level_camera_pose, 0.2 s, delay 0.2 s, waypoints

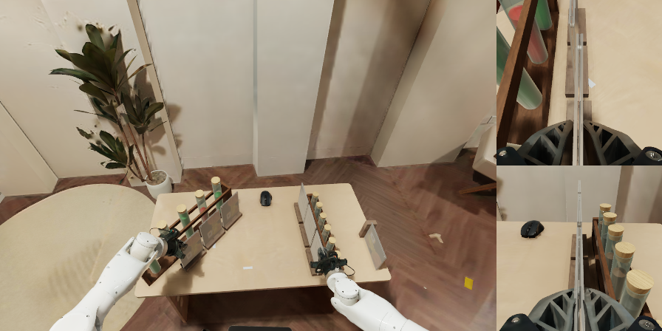R 296 1063 545, -8 40 91, 100 1 9, 6. L -305 1065 568, 38 79 47, 76 2 -65, 6. Camera 1243, -1 71 71, 100 2 0
R574766386492540591600501509006 L424766392538579547576502435006

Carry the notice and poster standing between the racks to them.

R574766386492541591600501509044 L424766392538579548577502436044
